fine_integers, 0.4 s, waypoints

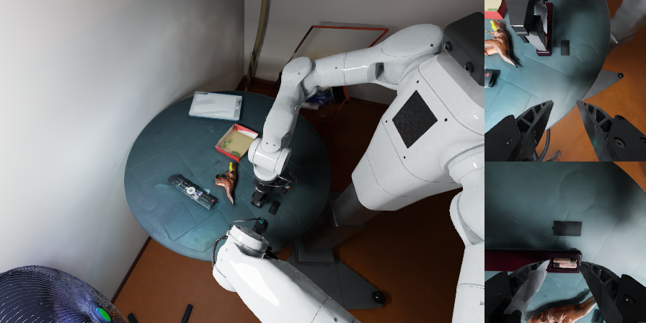R 347 -7 41, 0 1 -100, 44 90 1, 56. L 367 175 85, -16 -34 -93, -90 44 0, 41. Camera 398 336 753, 3 -57 -82, -100 -5 0
34679,-658,4084,-7019,-30611,-151,5591,36680,17548,8470,14850,-23791,2897,4057

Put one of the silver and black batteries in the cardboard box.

34559,-766,3147,-7058,-30619,-101,5616,36675,17532,8464,14844,-23795,2896,4010
